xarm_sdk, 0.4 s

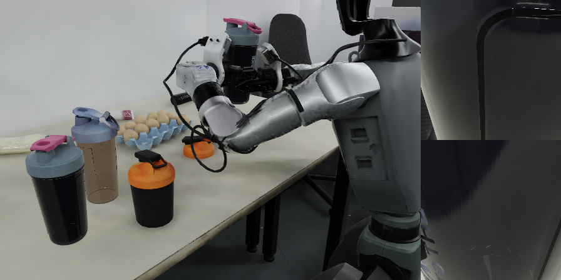R 312 28 210, 57 82 -6, 82 -57 -1, 69. L 309 17 247, 3 -100 -4, -100 -3 -2, 75. Camera -230 706 411, 63 -68 -37, -73 -68 0
right.set_servo_cartesian([312.0, 27.9, 209.5, -174.6, -86.3, 49.7])
right.set_gripper_position(715)
left.set_servo_cartesian([309.2, 16.8, 246.8, -159.3, -87.4, -109.1])
left.set_gripper_position(774)

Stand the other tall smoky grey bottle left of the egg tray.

right.set_servo_cartesian([311.3, 29.4, 209.8, -172.9, -86.5, 48.1])
right.set_gripper_position(342)
left.set_servo_cartesian([309.3, 16.3, 246.4, -157.0, -87.2, -111.4])
left.set_gripper_position(348)
